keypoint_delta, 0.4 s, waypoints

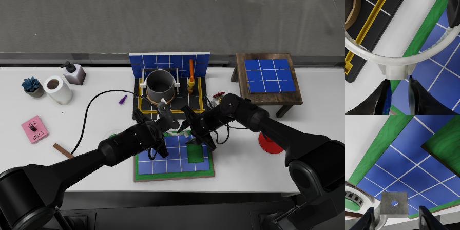R 39 743 264, -56 83 -7, 56 31 -77, 36. L -55 727 277, 8 90 42, 55 31 -78, 17. Camera 849, 0 91 42, 100 0 0

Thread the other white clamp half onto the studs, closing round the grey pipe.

R503500503501500512502503502 L499498500490495513510505487
